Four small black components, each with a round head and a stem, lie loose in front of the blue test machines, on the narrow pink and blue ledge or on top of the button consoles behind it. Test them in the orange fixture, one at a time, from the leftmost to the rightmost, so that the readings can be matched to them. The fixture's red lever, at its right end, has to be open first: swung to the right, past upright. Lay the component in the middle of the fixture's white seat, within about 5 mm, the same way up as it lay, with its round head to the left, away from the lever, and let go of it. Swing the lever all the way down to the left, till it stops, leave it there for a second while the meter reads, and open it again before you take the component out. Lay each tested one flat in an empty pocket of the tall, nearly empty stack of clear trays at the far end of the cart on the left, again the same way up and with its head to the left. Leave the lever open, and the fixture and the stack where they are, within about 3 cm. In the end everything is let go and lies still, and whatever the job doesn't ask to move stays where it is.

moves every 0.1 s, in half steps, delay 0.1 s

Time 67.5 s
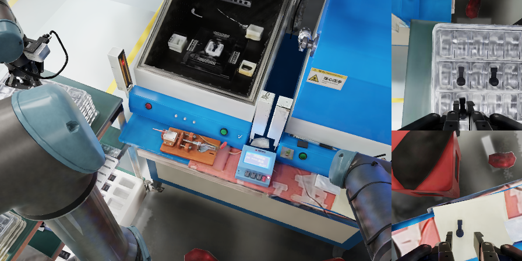C557 R621724339500600500421500562034 L394685402500600499468499405013

hold
hold
R501502497
R501502497
R501502497
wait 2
R500520496 L500500500500502500521
R500538494 L500500500500502500521
R500552494 L500500500500502500521
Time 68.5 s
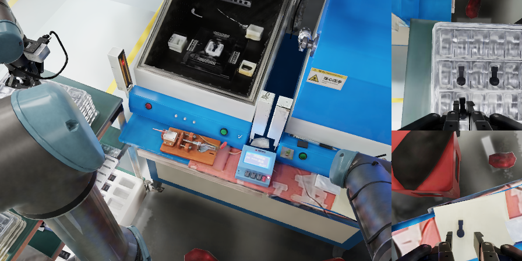C557 R621725339500600499422500562034 L394685402500600499468499405013

R500558496 L500500500500500500521
R501544497 L500480500500500500516
R499530498 L500460500
R500518500 L499440498
R500508500 L500426500
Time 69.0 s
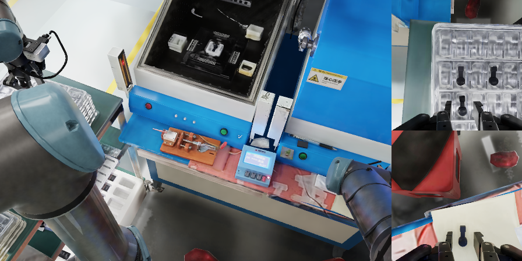C557 R621732338500600499422500562034 L394684402500600499468499405034

R500504500 L500438500
L500456500
L500472500
L500484500
L498490501
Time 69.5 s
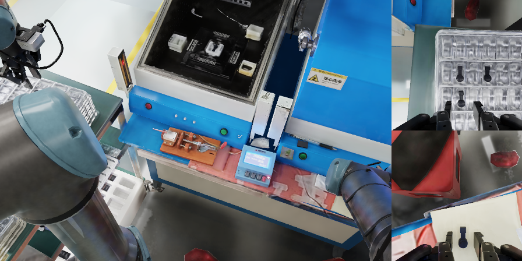C557 R621733338500600499422500562034 L394677402500600499468499405034

L498492501
L498494501
L500496500
L500496500
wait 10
R500500500500500500466 L506486493
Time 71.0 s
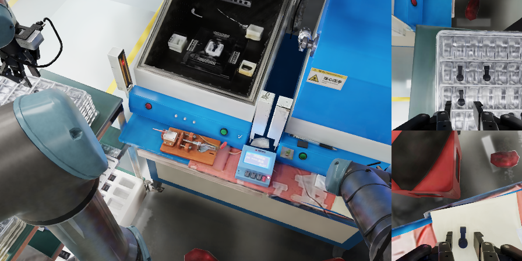C557 R621733338500600499422500562034 L394675402500600499468499405034

R500500500500500500466 L513470488
R500500500500500500466 L542444476498500496500
L572424466498500494500
R500500500500500500481 L614438466497498488500
R500500500500500500487 L645458469495498483500
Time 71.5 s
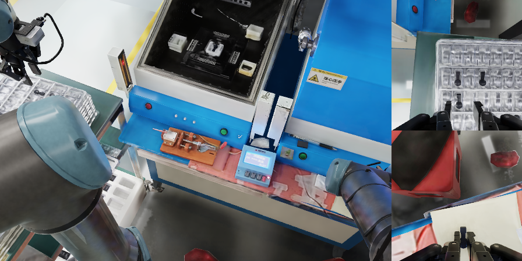C557 R621733338500600499422500562013 L396671400501600499468499405034

R498480501500498500487 L640484477495498483500
R496460502500498500487 L623502484494498485500
R467444509502486499490 L608520490494498485500
R439434519502476499490 L600530496495498487500
R378438535502454499490 L618562503493496483500
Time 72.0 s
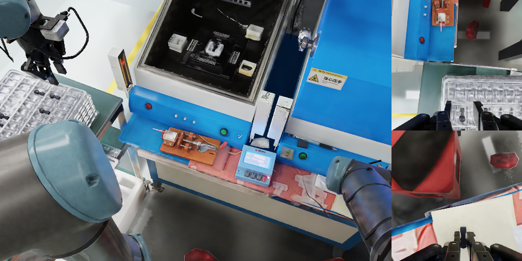C557 R621730338500600499421500561013 L415666397508600497469500405034

R327442547500434500490 L636592511492496482500
R281448556500416500490 L633626523493496483500
R250450564500404500490 L623652532494498485500
R231450567500398500490 L593640531495498489500
R221450569500394500490 L563622528497500493500
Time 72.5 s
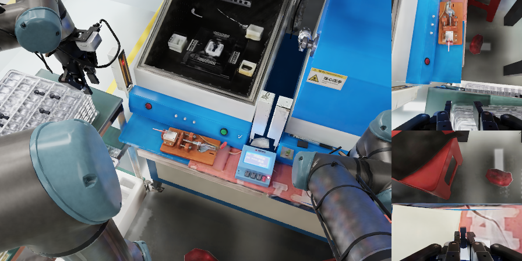C557 R594721346500600500405500530013 L435681399517598494470499404034

R217450569500392500490 L540586518
R216450571500392500490 L522554511
R215452574500392500490 L513532505
R214454577500390500490 L507518501
R216464587500390500490 L504510500
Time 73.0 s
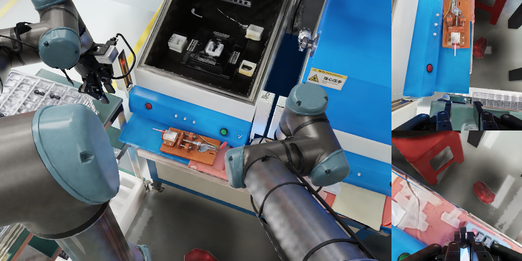C557 R556714356500600500402500480013 L441692402519598493470499404034

R216472593500390500490 L503506501
R224490611500390500490 L502504499
R231508624500390500490 L502504499
R251528637500396500490
R270544646500402500490
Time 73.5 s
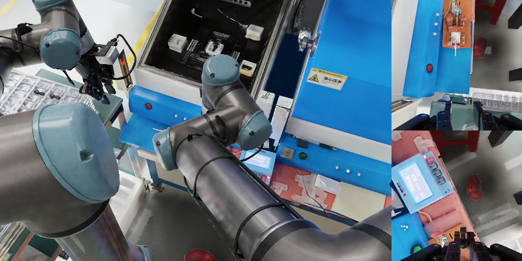C557 R511710372500600499433500426013 L441693402519598493470499404034

R315558628500420500490
R354570608500436500490
R404572572500456500490
R442572543500474500490
R469554524500486500490
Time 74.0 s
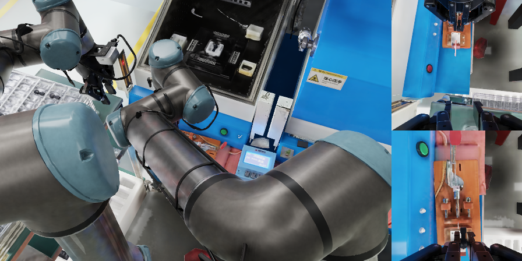C557 R484718390500600499466499406013 L441694402520598493470499404034

R484536513500494500490
R492520508
R497510503
R499504503
hold
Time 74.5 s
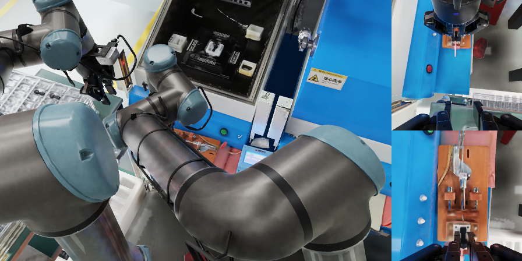C557 R482724392500600499470499404013 L441694402520598493470499404034

hold
hold
R498500501500500500534
R498500501502500499534
R498500501500500500534
R498500501500500500534
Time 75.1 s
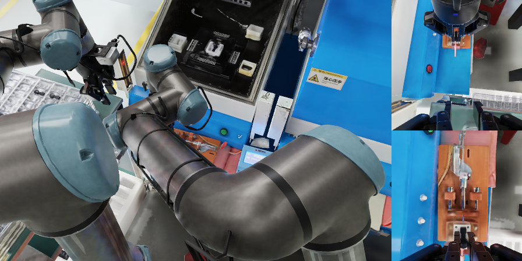C557 R482724392500600499470499404018 L441694402520598493470499404034

R502484499500498500523
R502468499500498500508
R516450487504480498500 L510506494
R529434475507462497500 L521512487499500498500
R556424453510426494500 L550538475498500496500
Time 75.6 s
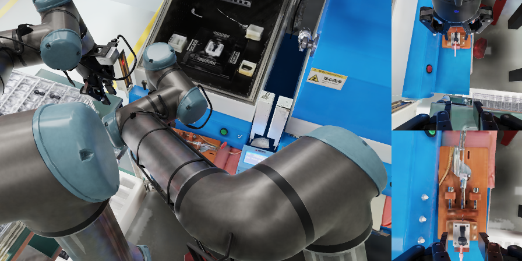C557 R482722392501600499472499404047 L441694402520598493470499404034

R580420431515396489500 L577560466497500493500
R602416413517366484500 L593586473497500493500
R619414401518346480500 L602606484497498493500
R632426407517336473500 L585600497497498493500
R639438417516334470500 L569588504498498494500
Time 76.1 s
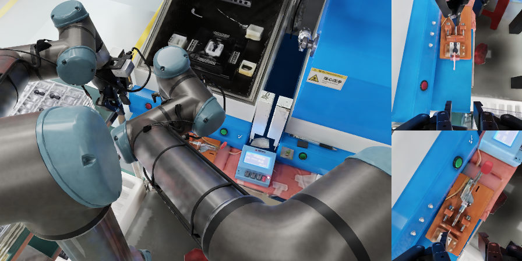C557 R492711383503600507519506402047 L450701399522597492470499405034

R637472448513350469500 L545562505
R633500478511366469500 L528538504
R622540508510388472500 L514522503
R612570532509406475500 L507512501
R585578534506434482500 L504506500
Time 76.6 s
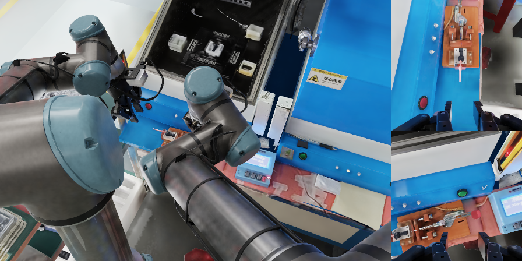C557 R513706375508598520586503450047 L458712400524597491471498404034

R560582531504458488500 L502504499
R523562525501476491500 L502504499
R491542521500488494500 L502504499
R452526524494496485500
R420516531492502475500
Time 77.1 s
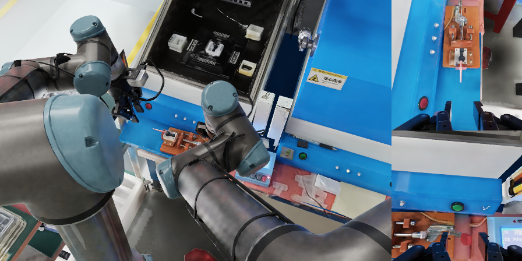C557 R521716380510597524596498471047 L459712400524597491471498404034

R401516532489504468500
R394520533488504466500
R407528527490504471500
R423532523491502478500
R446534516494502485500
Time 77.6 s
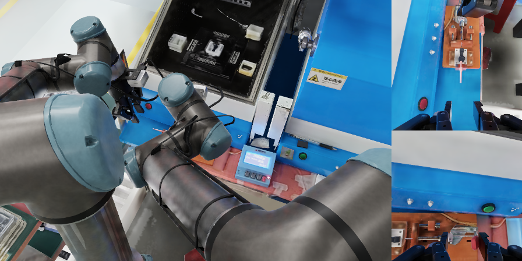C557 R507719385523595519594483470047 L459712400524597491471498404034

R465532510496502491500
R479524507
R488516503
R494508500
R497504499
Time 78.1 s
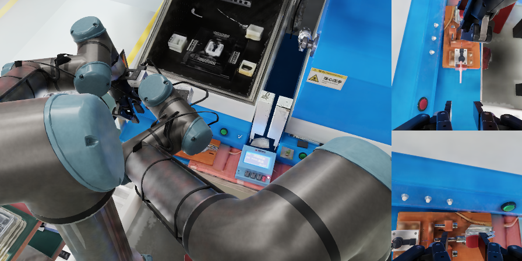C557 R502723386528594516593477470047 L459713400524597491471498404034

hold
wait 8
L500498500500500500491
L500498500500500500491
R503498497 L500498500500500500491
R507494495
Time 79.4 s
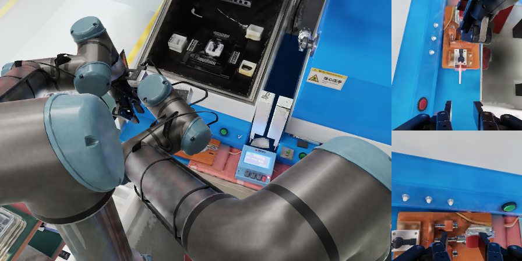C557 R502723386529594517593477470047 L459712399524597491471498404031

R522496491
R537498485
R541500485
R540504488
R533502491
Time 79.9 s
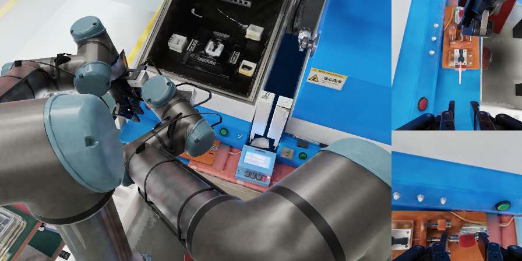C557 R505723385529594516593477470047 L459712399524597491471498404025

R525498492
R523484493
R525470492
R529460492
R535454490
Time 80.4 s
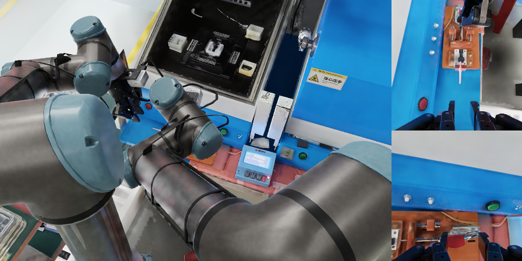C557 R508723384529594516593477470047 L459712399524597491471498404025

R546456485502500504500
R558462483503500507500
R574476476507498517500 L514504497502500504500
R590490472511498526500 L527506491503500507500
R593502473513496531500 L561514479508500518500
